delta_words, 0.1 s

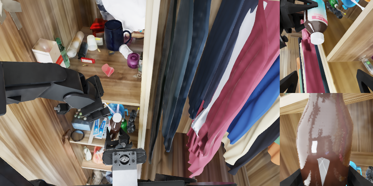R -82 696 419, -28 -11 95, 94 19 30, 47. L -99 499 396, 36 85 37, -34 -25 91, 80. Camera 977, 3 75 66, 100 -3 0

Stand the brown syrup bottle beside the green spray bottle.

R right 6 down 28 away 2 tipnear 1 cw 5 tipright 2 close 44 L right 0 open 1
